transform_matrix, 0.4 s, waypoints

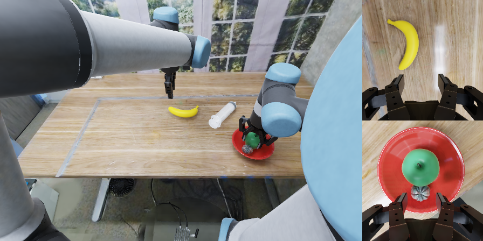R 399 -242 97, 0 0 -100, -64 -77 0, 47. L 603 66 177, 0 0 -100, -100 8 0, 54. Camera 7 12 628, 68 2 -73, 1 -100 -2
right matrix: 0.767 -0.642 -0.001 0.399 -0.642 -0.767 -0.002 -0.242 0.001 0.002 -1.000 0.097; gripper: 0.047
left matrix: -0.082 -0.997 0.004 0.603 -0.997 0.082 0.002 0.066 -0.002 -0.004 -1.000 0.177; gripper: 0.054

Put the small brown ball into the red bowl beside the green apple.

right matrix: 0.766 -0.642 0.002 0.395 -0.642 -0.766 -0.003 -0.294 0.003 0.001 -1.000 0.175
left matrix: -0.083 -0.997 0.005 0.603 -0.997 0.083 0.002 0.066 -0.002 -0.005 -1.000 0.177
